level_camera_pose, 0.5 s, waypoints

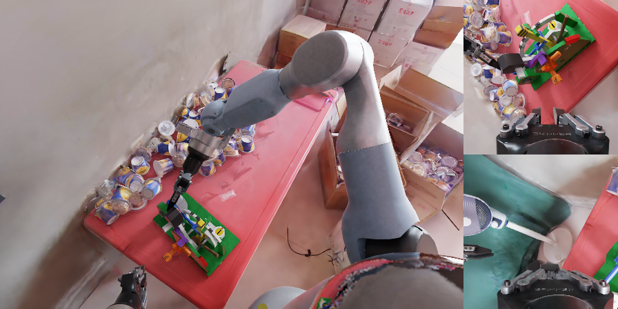R -181 695 330, -48 57 -67, -13 70 70, 0. L -211 668 155, -12 77 63, 14 64 -75, 21. Camera 906, 0 80 60, 100 0 0
R455674333452557433487570570000 L447667289488577563514564425021

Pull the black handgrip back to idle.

R468671320454557432486571569000
